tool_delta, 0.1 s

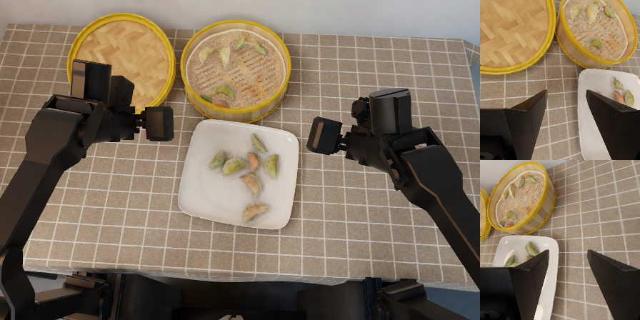R 197 663 319, -27 78 57, 93 35 -4, 49. L -185 667 352, 32 81 48, 95 -28 -16, 50. Camera 801, 1 93 38, 100 -1 0

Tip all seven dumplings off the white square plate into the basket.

R488497507502496503499 L491505508497497500498
